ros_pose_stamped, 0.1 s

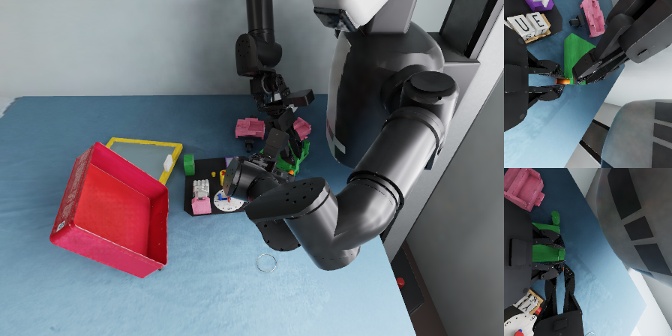R 170 -37 67, -39 27 -88, 57 82 0, 30. L 193 -4 26, -47 -63 -61, -80 59 0, 14. Camera 315 703 724, -1 -73 -68, -100 1 0
right_pose: {position: {x: 0.1696, y: -0.0368, z: 0.0667}, orientation: {x: -0.293, y: -0.925, z: -0.072, w: 0.232}}
right_gripper: {position: 0.0297}
left_pose: {position: {x: 0.1930, y: -0.0043, z: 0.0264}, orientation: {x: 0.404, y: -0.802, z: 0.197, w: 0.392}}
left_gripper: {position: 0.0145}

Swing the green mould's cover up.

right_pose: {position: {x: 0.1684, y: -0.0358, z: 0.0616}, orientation: {x: -0.294, y: -0.925, z: -0.072, w: 0.230}}
right_gripper: {position: 0.0309}
left_pose: {position: {x: 0.1931, y: -0.0043, z: 0.0264}, orientation: {x: 0.404, y: -0.802, z: 0.197, w: 0.392}}
left_gripper: {position: 0.0000}
